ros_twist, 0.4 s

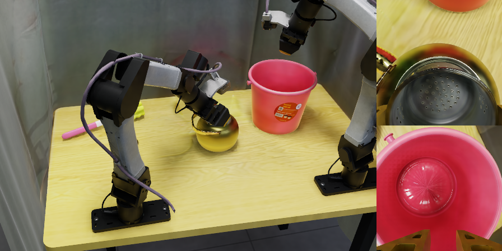R 301 -193 280, 35 14 -93, 82 -52 23, 17. L 244 27 111, 23 -60 -76, -89 -45 9, 73. Camera -731 306 852, 78 -16 -61, -20 -98 0

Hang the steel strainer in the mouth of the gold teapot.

right_twist: {linear: {x: 0.000, y: 0.000, z: 0.000}, angular: {x: 0.00, y: 0.00, z: 0.00}}
right_gripper: {position: 0.018}
left_twist: {linear: {x: 0.001, y: -0.004, z: -0.002}, angular: {x: 0.33, y: 0.12, z: 0.01}}
left_gripper: {position: 0.068}
